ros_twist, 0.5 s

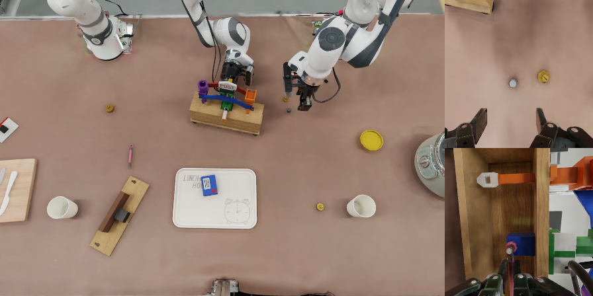R 328 -8 74, 96 -25 -8, 9 0 100, 8. L 318 299 84, 0 -1 -100, -100 -1 0, 60. Camera 852 20 1050, -33 -2 -94, -1 100 -2

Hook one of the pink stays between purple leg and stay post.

right_twist: {linear: {x: 0.001, y: -0.002, z: 0.001}, angular: {x: 0.00, y: 0.00, z: 0.00}}
right_gripper: {position: 0.023}
left_twist: {linear: {x: 0.000, y: 0.000, z: 0.000}, angular: {x: 0.00, y: 0.00, z: 0.00}}
left_gripper: {position: 0.060}
